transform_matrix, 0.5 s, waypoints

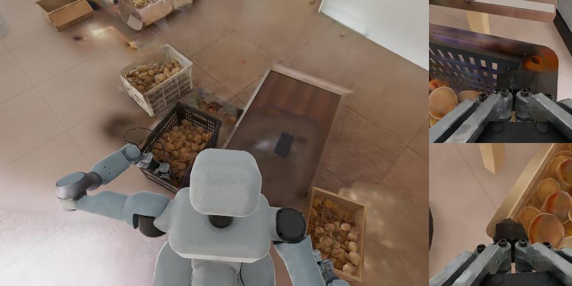R -12 -446 186, 56 18 -81, 30 -95 0, 0. L 309 239 271, -14 -77 -63, -98 17 0, 0. Camera -171 17 1520, 50 2 -86, 7 -100 1
right matrix: 0.773 0.305 0.557 -0.012 0.249 -0.952 0.176 -0.446 0.584 0.003 -0.812 0.186; gripper: 0.000
left matrix: -0.108 -0.985 -0.138 0.309 -0.620 0.175 -0.765 0.239 0.778 0.003 -0.629 0.271; gripper: 0.000

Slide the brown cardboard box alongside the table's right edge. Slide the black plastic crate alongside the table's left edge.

right matrix: 0.771 0.311 0.556 -0.013 0.251 -0.951 0.182 -0.444 0.586 -0.001 -0.811 0.186
left matrix: -0.114 -0.983 -0.145 0.307 -0.610 0.184 -0.771 0.232 0.784 0.001 -0.621 0.273
